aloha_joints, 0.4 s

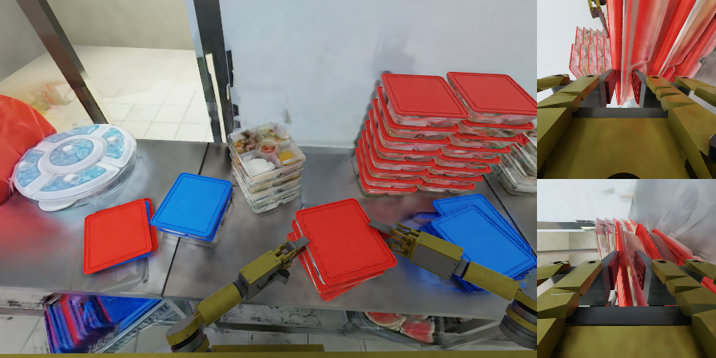R joints -121 53 -103 102 -41 31 -33, 436 -310 162, 64 74 -22, -15 -17 -98, 21. L joints -68 -96 149 -94 56 12 54, 384 -94 162, 62 -75 -22, -14 17 -98, 22. Torso joints 359. Base. Head 0 49. Camera 64 0 810, 65 -1 -76, -1 -100 0
[-1.191, -1.671, 2.599, -1.643, 0.973, 0.215, 0.950, 0.27, -2.113, 0.918, -1.803, 1.781, -0.713, 0.539, -0.580, 0.25, 0.359, 0.000, 0.000, 0.000, -0.001, 0.860]

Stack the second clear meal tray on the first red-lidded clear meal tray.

[-1.189, -1.682, 2.573, -1.622, 0.918, 0.180, 1.013, 0.23, -2.098, 0.936, -1.812, 1.750, -0.711, 0.552, -0.599, 0.20, 0.359, 0.000, 0.000, 0.000, 0.000, 0.858]
